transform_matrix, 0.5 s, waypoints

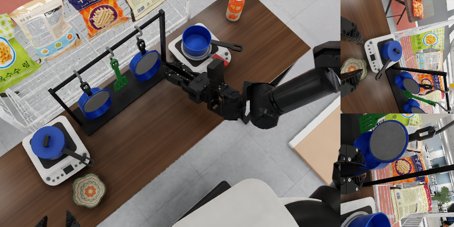R 534 -259 89, 95 13 -29, 6 -97 -21, 12. L 368 242 205, 73 -37 -57, -45 -89 1, 50. Camera 174 47 1040, 24 -21 -95, -66 -75 0
right matrix: 0.311 0.064 0.948 0.534 -0.184 -0.975 0.127 -0.259 0.932 -0.214 -0.291 0.089; gripper: 0.012
left matrix: 0.515 -0.448 0.731 0.368 -0.251 -0.894 -0.371 0.242 0.820 0.008 -0.573 0.205; gripper: 0.050

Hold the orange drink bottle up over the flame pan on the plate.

right matrix: 0.328 0.019 0.945 0.476 -0.157 -0.985 0.074 -0.325 0.932 -0.172 -0.320 0.129; gripper: 0.058
left matrix: 0.515 -0.448 0.731 0.368 -0.252 -0.894 -0.371 0.242 0.820 0.007 -0.573 0.205
